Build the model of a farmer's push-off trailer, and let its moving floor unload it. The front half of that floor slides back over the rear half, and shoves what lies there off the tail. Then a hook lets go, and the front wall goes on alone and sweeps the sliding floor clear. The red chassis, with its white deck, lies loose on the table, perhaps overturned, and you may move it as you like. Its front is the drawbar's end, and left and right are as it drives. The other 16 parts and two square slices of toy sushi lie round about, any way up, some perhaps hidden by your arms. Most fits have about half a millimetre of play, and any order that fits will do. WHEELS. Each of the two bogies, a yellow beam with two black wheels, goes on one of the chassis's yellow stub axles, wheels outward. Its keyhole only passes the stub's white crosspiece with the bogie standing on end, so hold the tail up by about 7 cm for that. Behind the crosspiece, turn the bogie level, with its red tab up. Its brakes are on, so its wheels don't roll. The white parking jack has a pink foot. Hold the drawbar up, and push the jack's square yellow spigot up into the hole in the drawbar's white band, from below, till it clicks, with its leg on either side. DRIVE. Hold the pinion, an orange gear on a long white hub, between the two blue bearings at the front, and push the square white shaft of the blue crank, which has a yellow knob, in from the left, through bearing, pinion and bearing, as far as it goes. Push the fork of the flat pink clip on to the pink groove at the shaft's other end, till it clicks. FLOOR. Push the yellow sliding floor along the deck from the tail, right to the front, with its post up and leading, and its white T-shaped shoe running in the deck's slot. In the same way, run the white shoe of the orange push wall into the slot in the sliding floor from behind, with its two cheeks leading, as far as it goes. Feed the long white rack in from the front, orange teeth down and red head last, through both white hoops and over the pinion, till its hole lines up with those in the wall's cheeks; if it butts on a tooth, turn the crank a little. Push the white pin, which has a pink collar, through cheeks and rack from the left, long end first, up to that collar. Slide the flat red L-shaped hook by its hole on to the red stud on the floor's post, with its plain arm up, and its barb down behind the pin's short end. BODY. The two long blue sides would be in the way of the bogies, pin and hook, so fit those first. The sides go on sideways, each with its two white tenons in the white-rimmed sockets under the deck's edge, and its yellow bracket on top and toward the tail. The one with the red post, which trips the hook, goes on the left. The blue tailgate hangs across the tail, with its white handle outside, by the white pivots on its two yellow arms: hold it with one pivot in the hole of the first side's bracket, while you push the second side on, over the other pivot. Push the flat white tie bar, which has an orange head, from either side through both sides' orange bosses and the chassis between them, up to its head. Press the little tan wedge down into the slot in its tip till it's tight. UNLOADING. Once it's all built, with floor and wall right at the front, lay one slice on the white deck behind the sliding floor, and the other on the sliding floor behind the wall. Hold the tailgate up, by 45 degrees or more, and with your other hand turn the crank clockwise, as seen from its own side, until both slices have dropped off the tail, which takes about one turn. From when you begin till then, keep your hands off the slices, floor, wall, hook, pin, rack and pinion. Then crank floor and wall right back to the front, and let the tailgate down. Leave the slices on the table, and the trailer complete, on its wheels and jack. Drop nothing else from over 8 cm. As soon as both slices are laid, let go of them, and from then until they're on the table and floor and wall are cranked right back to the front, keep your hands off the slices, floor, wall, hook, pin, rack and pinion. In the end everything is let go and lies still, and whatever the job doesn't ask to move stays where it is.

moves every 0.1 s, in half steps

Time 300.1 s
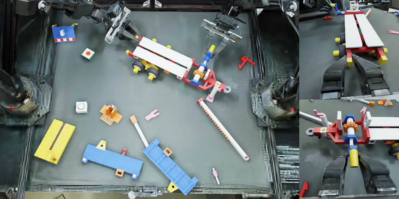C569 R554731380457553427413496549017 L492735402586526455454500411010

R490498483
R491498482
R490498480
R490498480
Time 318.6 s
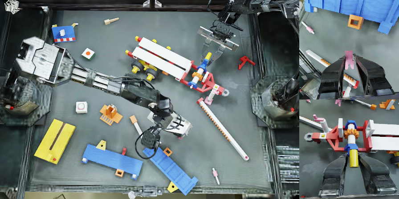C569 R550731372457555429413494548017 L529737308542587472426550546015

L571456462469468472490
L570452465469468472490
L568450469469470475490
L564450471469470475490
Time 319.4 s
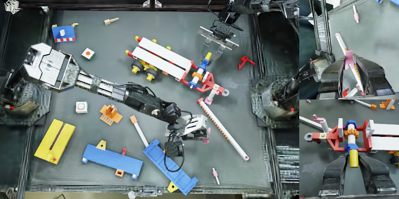C569 R550731372457555429413494548017 L548727303573562470435576497015

L552442494467468476490
L549440496469468475490
L546440503469468475490
L544440507469468475490
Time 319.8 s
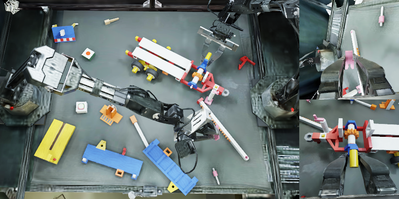C569 R550731372457555429413494548017 L555721305585548477447580471015

L541440510470468474490
L539438514470466476490
L534442517466464478490
L530446519462464479490
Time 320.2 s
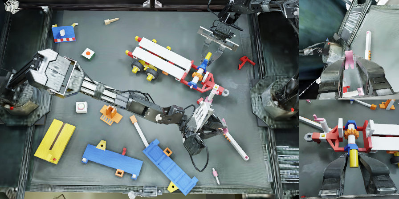C569 R550731372457555429413494548017 L560716309593534488464579450015

L526446524463464478490
L523450531468466477490
L517450532469466475490
L513454534470466476490
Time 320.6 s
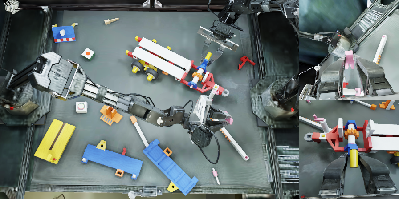C569 R550731372457555429413494548017 L563712316597523503485571431015

L509452534471466475490
L507456535471466475490
L501458537471466475490
L498460539471466475490
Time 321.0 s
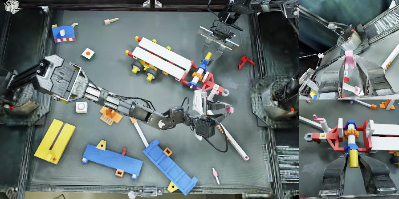C569 R550731372457555429413494548017 L563709324597515521509559420015

L493462539471466475490
L490464541473466474490
L484470540473466474490
L481472542475464473490
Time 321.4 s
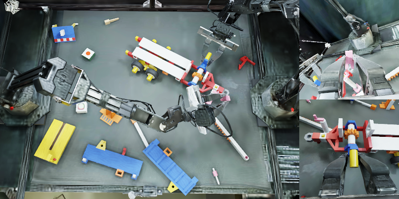C569 R550731372457555429413494548017 L561707333591508540533544417015

L475474540476464475490
L471476541476464475490
L467478538477464474490
L464480538478464476490
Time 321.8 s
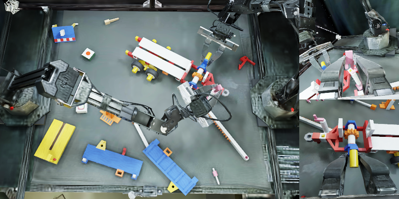C569 R550731372457555429413494548017 L555707341580505559556528422015

L459486536480462475490
L453486535480462475490
L448488531482462474490
L450492525484464477490
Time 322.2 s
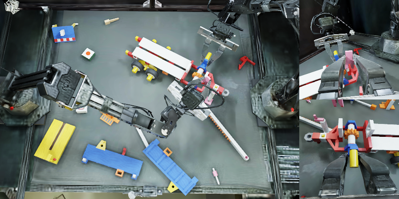C569 R550731372457555429413494548017 L547708348567504574573515434015

L466488513490476483490
L472494507492480484490
L475496505494482485490
L475498505494482485490
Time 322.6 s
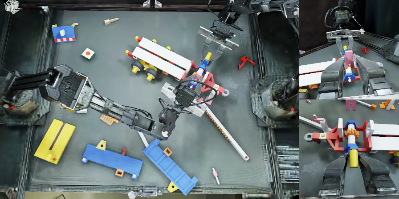C569 R550731372457555429413494548017 L540710352555504584583506445015

L480494502495486487490
L491496496498492489490
L500498493499498491490
L506500490500502493490
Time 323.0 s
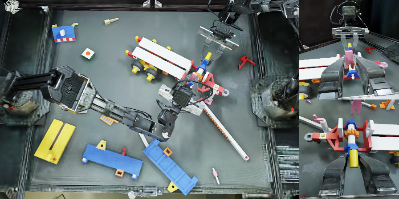C569 R550731372457555429413494548017 L537713354549504587587502451015

L506500490500502493490
L506500490
L504500491
L504492491
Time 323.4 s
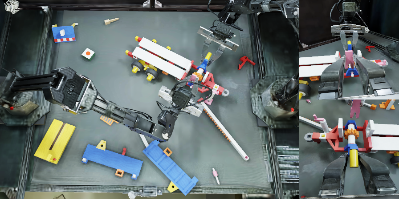C569 R550731372457555429413494548017 L537715354549504587587501451015

L504488491
L504488491
L504486491
L504486491
L506486490
L502486492
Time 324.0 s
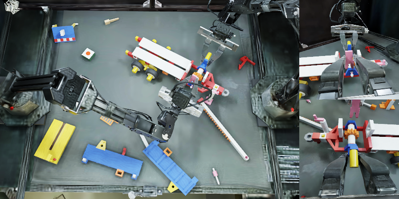C569 R550731372457555429413494548017 L537715353549503587587501450015

L503488493
L502492496
L502494499
L501496502
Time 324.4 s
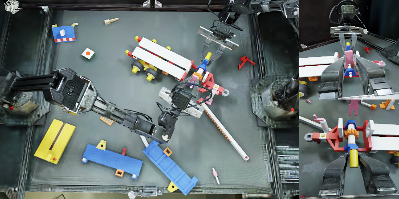C569 R550731372457555429413494548017 L538714352550502587587500450015

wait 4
L501502497500502500490
L501510497501504497490
L499514498
L497522499
L497528499
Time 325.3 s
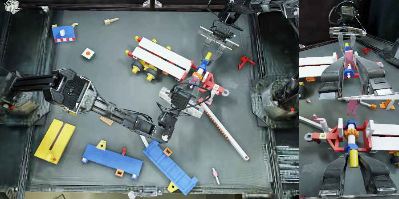C569 R550731372457555429413494548017 L538714352551501586586497449015

L496532500
L497526502
L497522499
L497518502
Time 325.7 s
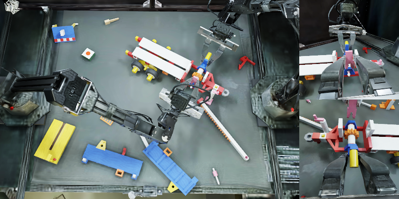C569 R550731372457555429413494548017 L538716352551501586586497449015

L497516502
L496516500
L497514502
L497514502
L498508501
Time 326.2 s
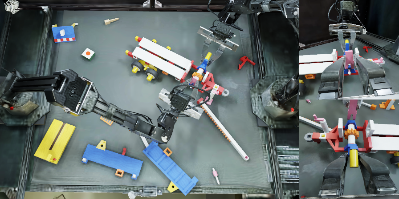C569 R550731372457555429413494548017 L538717352551501586586499449015

L499504498
hold
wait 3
L500502500502502499490
L498504497
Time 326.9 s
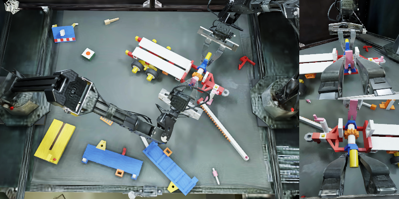C569 R550731372457555429413494548017 L538718352552501586586499448015

L499506498
L500504500
L500506500
L502508499
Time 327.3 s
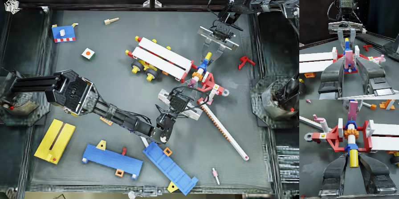C569 R550731372457555429413494548017 L538719352552500585585499448015

L500508500
L500506500
L502508499
L500512500
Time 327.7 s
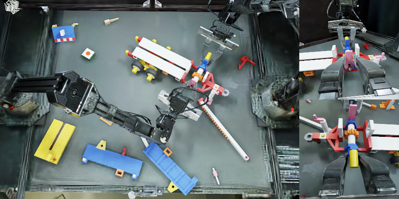C569 R550731372457555429413494548017 L538721352552500585585500448015

L500510500
L499512503
L501516502
L501516502
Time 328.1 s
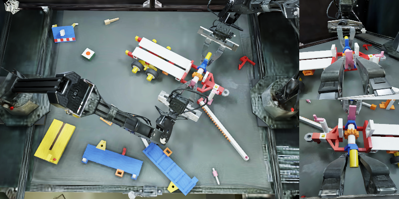C569 R550731372457555429413494548017 L538721352552499585585500447015

L500516504
L499520503
L499522503
L500500500500500500490
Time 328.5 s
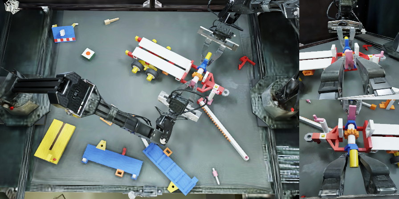C569 R550731372457555429413494548017 L538721352552498585585499447015

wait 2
L501504502
L499504503497498499490
L499506503496496500490
L499508503
L502514499
L501514502
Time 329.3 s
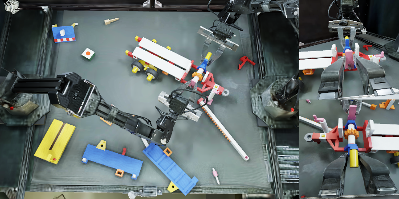C569 R550731372457555429413494548017 L538721352551498586586498449015

L500520500
L501522502
L502524499
L501526502
